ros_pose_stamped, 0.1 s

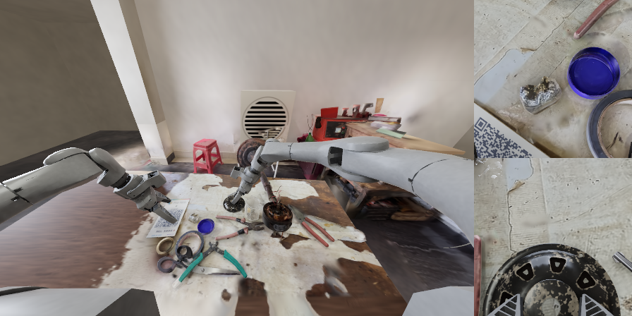R 445 37 73, 8 41 -91, 97 -23 -1, 45. L 300 327 153, 24 -35 -91, -83 -55 0, 119. Base. Camera -109 27 667, 87 0 -50, 0 -100 0
right_pose: {position: {x: 0.4454, y: 0.0368, z: 0.0733}, orientation: {x: -0.767, y: -0.606, z: -0.163, w: 0.137}}
right_gripper: {position: 0.0448}
left_pose: {position: {x: 0.3002, y: 0.3270, z: 0.1534}, orientation: {x: 0.860, y: -0.463, z: 0.192, w: 0.101}}
left_gripper: {position: 0.1189}
base: {forward: 0.0000, left: 0.0000, turn_left: 0.000}

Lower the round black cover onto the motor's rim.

right_pose: {position: {x: 0.4385, y: 0.0344, z: 0.1260}, orientation: {x: -0.773, y: -0.599, z: -0.144, w: 0.151}}
right_gripper: {position: 0.0000}
